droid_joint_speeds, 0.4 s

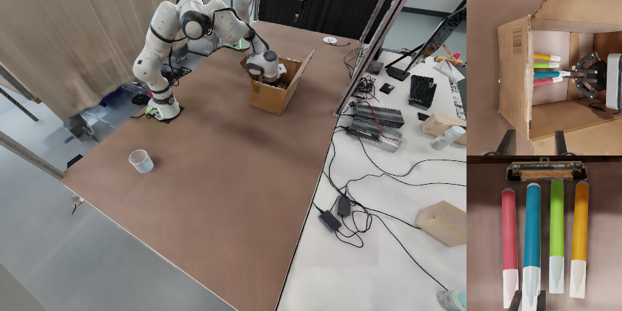R joints 24 38 15 -104 31 154 -84, 533 -58 57, 0 46 -89, 100 3 1, 15. L joints 11 -2 -31 -112 -33 118 -7, 525 222 385, 1 -53 -85, 2 -85 53, 34. Camera 846 -1152 849, -29 50 -82, 87 49 -1

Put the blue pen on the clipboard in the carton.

[0.02, 0.00, -0.03, 0.00, 0.04, -0.01, -0.03, 1.00, 0.00, 0.00, 0.00, 0.00, 0.00, 0.00, 0.00, 0.61]
